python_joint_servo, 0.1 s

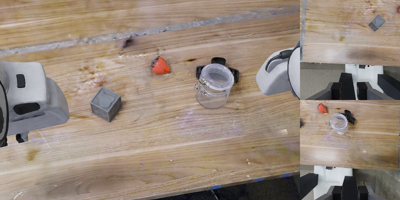R joints 2 -38 -2 -159 0 122 42, 336 -249 314, 3 2 -100, 7 -100 -1, 18. L joints 0 -38 -1 -158 -2 121 43, 334 243 311, 0 -3 -100, 5 -100 3, 19. Camera 27 78 880, 51 -9 -86, -18 -98 0
right.servo_j([0.028, -0.670, -0.033, -2.769, -0.008, 2.130, 0.730])
right.gripper.move(0.018)
left.servo_j([-0.003, -0.660, -0.009, -2.760, -0.038, 2.105, 0.743])
left.gripper.move(0.019)

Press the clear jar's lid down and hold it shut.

right.servo_j([0.133, -0.551, -0.156, -2.748, 0.044, 2.259, 0.426])
right.gripper.move(0.000)
left.servo_j([-0.023, -0.516, -0.096, -2.691, -0.194, 2.145, 0.468])
left.gripper.move(0.000)
